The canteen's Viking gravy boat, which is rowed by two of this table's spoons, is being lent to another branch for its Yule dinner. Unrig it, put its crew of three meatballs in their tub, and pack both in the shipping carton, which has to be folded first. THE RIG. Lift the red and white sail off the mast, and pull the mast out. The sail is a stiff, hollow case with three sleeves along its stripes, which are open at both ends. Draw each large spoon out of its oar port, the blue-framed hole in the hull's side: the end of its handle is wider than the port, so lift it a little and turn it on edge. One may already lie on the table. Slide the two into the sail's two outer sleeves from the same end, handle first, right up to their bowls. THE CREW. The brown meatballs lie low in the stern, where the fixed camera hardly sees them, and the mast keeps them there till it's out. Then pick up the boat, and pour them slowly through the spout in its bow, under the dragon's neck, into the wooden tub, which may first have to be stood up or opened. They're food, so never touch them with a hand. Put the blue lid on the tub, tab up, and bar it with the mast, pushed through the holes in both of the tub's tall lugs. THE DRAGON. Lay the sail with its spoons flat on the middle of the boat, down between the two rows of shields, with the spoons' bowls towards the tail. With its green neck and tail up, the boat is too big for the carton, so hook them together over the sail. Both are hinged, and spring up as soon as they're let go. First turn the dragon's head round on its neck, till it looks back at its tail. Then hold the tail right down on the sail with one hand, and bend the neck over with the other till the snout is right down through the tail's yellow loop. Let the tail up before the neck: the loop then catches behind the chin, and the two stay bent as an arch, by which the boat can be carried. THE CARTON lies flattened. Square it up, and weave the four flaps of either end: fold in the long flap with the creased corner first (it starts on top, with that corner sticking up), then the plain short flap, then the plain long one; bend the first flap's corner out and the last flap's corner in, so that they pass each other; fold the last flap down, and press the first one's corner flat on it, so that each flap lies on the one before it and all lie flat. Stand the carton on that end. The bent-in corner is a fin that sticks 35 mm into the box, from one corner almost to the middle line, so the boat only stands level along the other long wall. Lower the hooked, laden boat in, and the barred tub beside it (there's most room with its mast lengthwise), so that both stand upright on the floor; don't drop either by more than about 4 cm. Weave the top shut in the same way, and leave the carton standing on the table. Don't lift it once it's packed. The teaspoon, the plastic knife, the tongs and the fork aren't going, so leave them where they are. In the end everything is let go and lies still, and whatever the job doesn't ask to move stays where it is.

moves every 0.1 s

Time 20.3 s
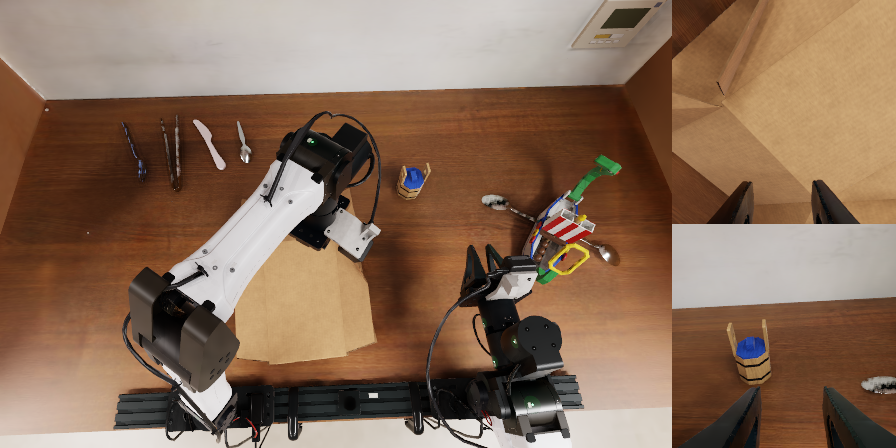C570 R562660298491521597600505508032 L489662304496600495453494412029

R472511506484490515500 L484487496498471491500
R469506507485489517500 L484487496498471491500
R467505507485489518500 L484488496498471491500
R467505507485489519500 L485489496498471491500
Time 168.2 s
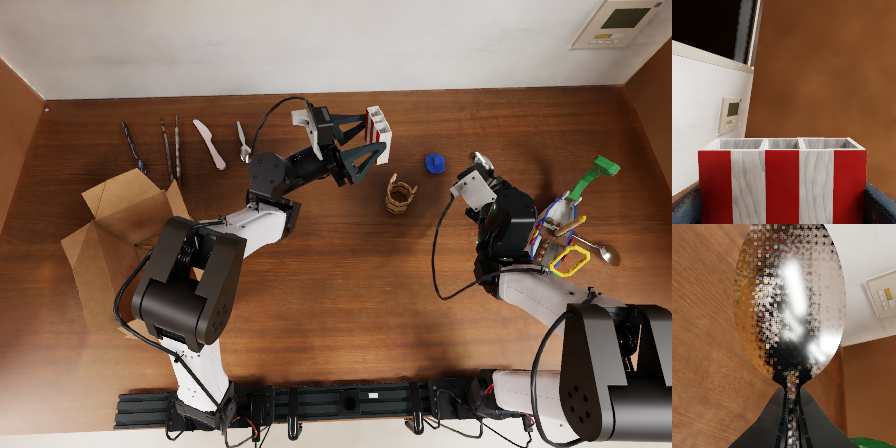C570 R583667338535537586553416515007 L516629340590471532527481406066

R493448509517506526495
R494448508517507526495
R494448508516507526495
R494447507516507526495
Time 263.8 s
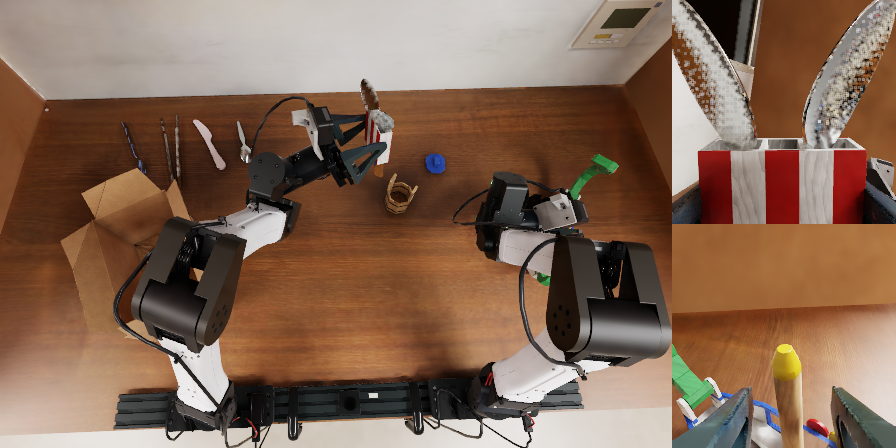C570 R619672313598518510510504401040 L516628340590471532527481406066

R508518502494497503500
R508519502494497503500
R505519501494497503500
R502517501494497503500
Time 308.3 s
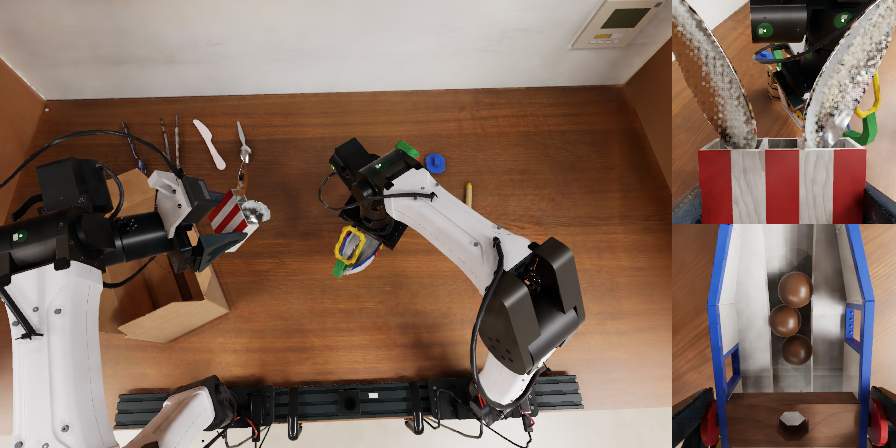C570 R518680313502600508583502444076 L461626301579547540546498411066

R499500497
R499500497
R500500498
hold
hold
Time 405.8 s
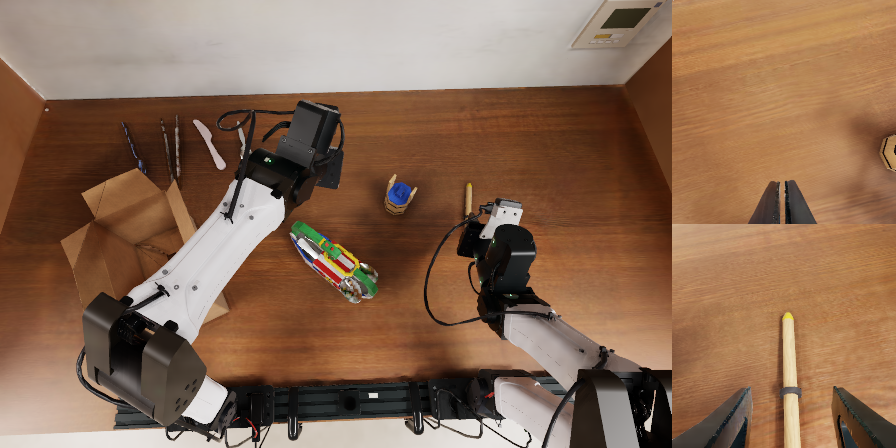C570 R575681321514553583599501483041 L492652341518576562597498475004

R497517492495497501500 L538499482504527500500
R497517492495497501500 L542504482504526500500
R498517492495497501500 L544508482503525500500
R498517492495497501500 L534511484501519501500
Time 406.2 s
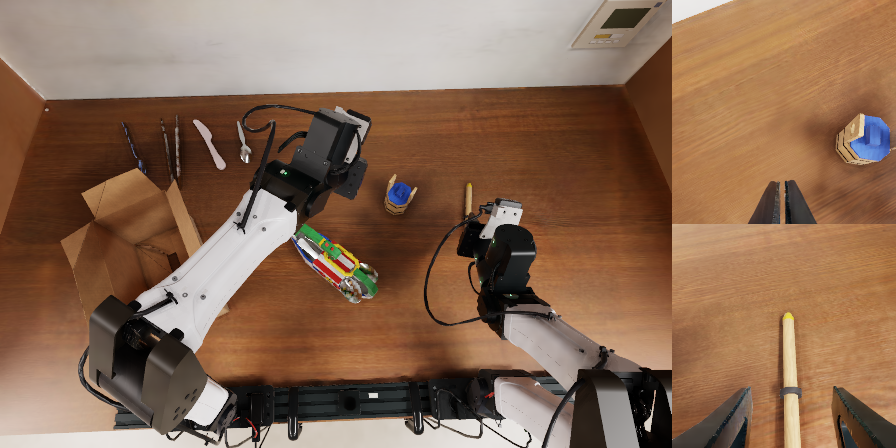C570 R575681321514553583599501483041 L505650338533571562589499454004

R497517492495497501500 L531521487500514501500
R497517492495497500500 L530532491499511502500
R498517492495497500500 L531540492497509503500
R498517492495497501500 L521539492495507504500
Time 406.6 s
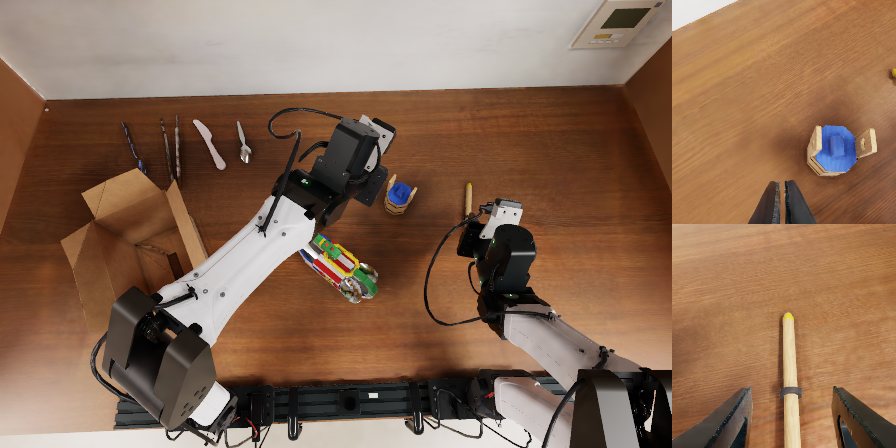C570 R575681321514553583599501483041 L515653337540569561584499445004

R498517492495497501500 L515537493495504504500
R497517492495496501500 L513532495497503503500
R497517492495496501500 L514533495497503503500
R498517492495497501500 L511534494495502503500
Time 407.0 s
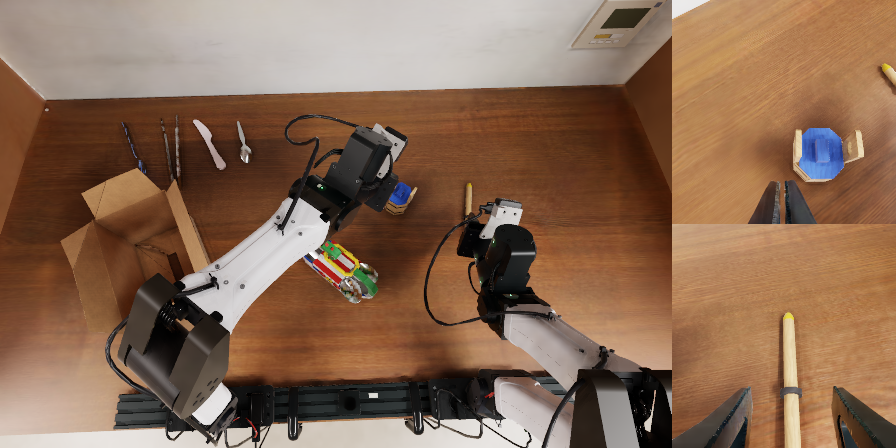C570 R575681321514553583599501483041 L520658336542568559582499442004

R498517492495497501500 L507532495495501503500
R498517492495497501500 L505528496496500503500
R498517492495497501500 L505527495496500503500
R498517492495497501500 L505527495496500503500
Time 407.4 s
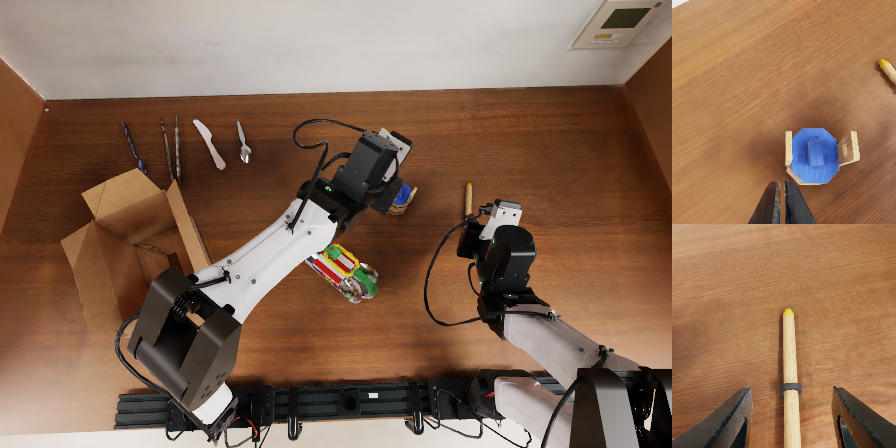C570 R575682320513555583599501483041 L523661336543569559581499442004

R498514494496497500500 L504528496496500503500
R498508496498498500500 L503527496496500503500
R498503499 L501525496496500503500
L500522495496500503500
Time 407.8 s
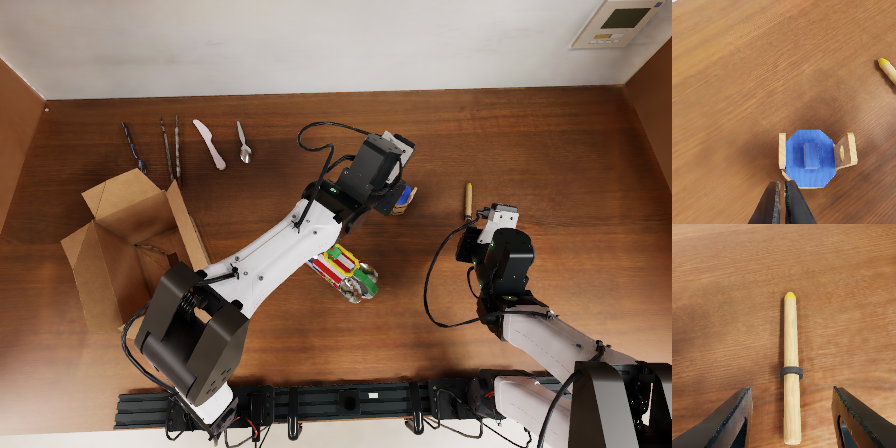C570 R575685319512557581599501485041 L524663337543569559581499442004

L499521495496499503500
L499520495496500503500
L498520495496500503500
L498520495496500503500
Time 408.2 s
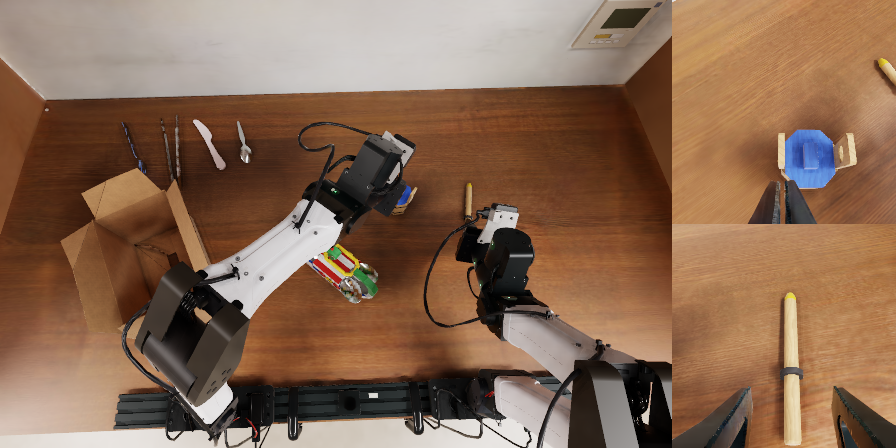C570 R575685319512557581599501485041 L524663336543569559581499442004

L498520495496500503500
L498520495496500503500
L498520495496500503500
L498520495496500503500
L499518496497500503500
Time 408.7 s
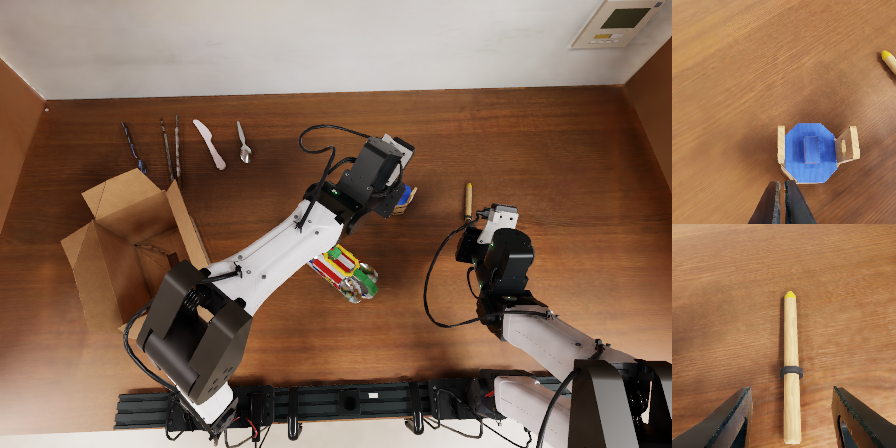C570 R575685319512557581599501485041 L524665336542571557581499442004

L500512497
L500505499
hold
hold
R501512502
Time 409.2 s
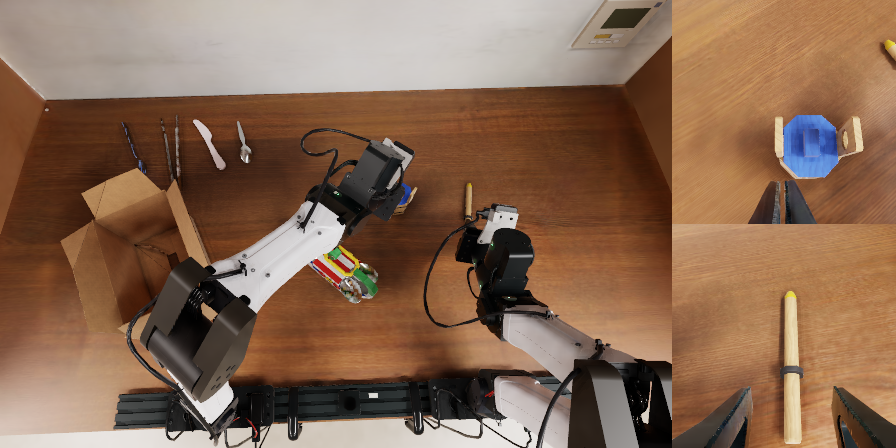C570 R575685319512556582599501485041 L524667335541572556581499442004

R501522504
R501527501
R501525499497501500500
R501518501
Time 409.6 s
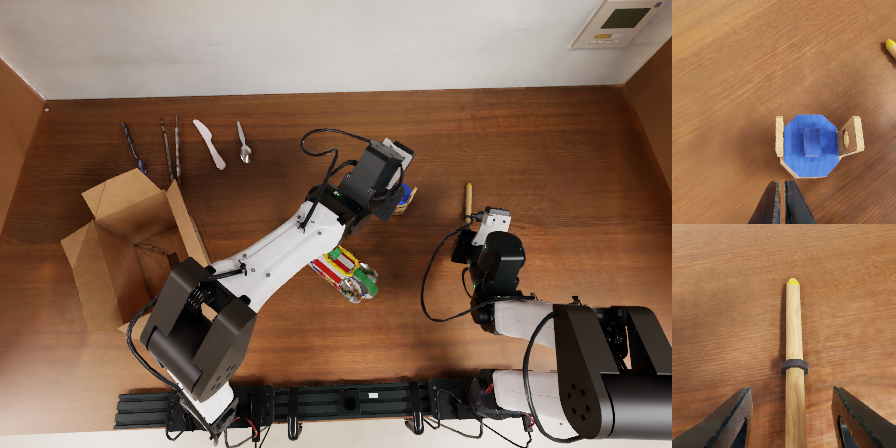C570 R575692321511556582599501485041 L524667335541572556581500442004

R502517501
R502514500
R502511500
R502509501
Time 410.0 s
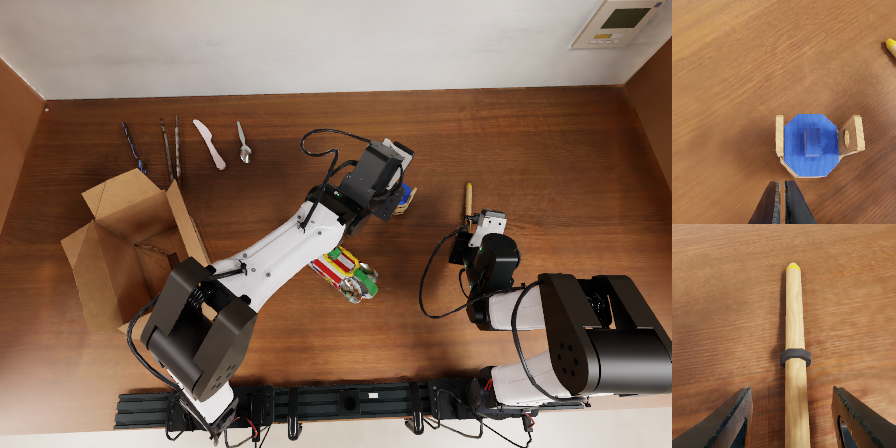C570 R575697321511556582599501485041 L524668335541572556581500442004

R502510500
R502510501
R502510501
R502507500
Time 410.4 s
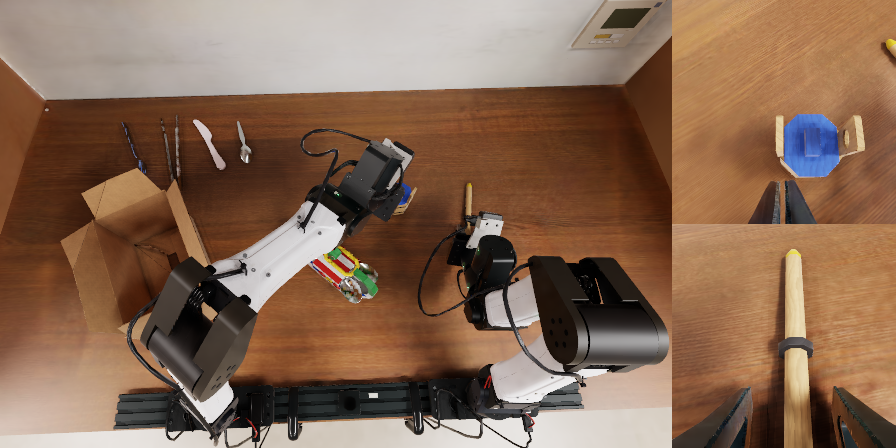C570 R575700321512557582599501485041 L524668335541572556581500442004

R502503500
R502500501
R502500501
R502500501
R502500501
R502500501
R502500501
R502500501
R502499501
